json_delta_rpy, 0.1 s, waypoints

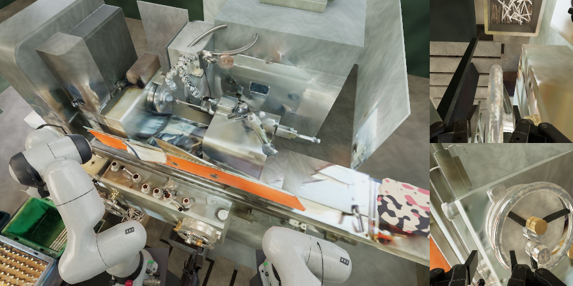R 69 54 -17, 95 -14 -29, -20 45 -87, 44. L 340 639 -62, -12 -47 -88, 96 -29 3, 48. Camera -146 -50 1169, 57 2 -82, 2 -100 -2

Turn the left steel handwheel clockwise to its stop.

{"right": {"position": {"x": -0.3, "y": -0.4, "z": 0.6}, "rotation": {"roll": 0.0, "pitch": 0.1, "yaw": -0.1}}, "left": {"rotation": {"roll": 0.6, "pitch": -0.1, "yaw": -0.2}, "grip": 0.22}}
